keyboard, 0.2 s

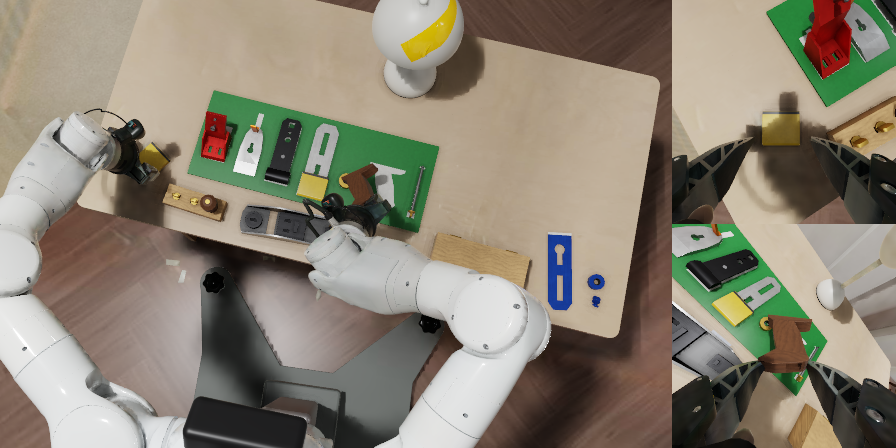R 46 1295 308, 19 80 57, 79 -47 40, 56. L -422 1367 427, 19 96 19, 69 0 -72, 69. Camera 1413, -1 98 21, 100 1 0

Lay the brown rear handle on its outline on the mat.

R> d12 f12 w10 i4 e4 j5 x12
